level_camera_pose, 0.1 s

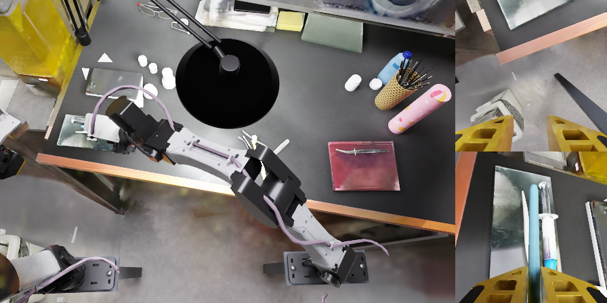R -244 793 337, -68 66 33, 13 -33 93, 8. L -422 704 227, 13 97 22, 88 -1 -48, 23. Camera 873, 6 94 34, 100 -7 0
R439698334432566533513467593008 L394676307513597522588499452023

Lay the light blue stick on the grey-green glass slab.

R432705335436569532509465593003
